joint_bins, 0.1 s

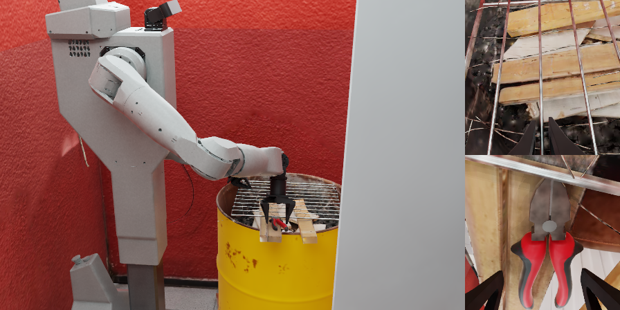R joints -61 -31 94 88 43 -50 97, 529 -131 197, 0 -43 -90, 98 20 -10, 69. L joints -32 8 2 -116 10 36 -3, 404 262 153, 75 -1 -67, 0 -100 0, 12. Camera 521 -1758 1035, -9 94 -34, 100 9 0

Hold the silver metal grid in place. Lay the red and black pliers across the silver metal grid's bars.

128 128 128 128 128 128 128 196 128 127 128 128 128 128 128 0
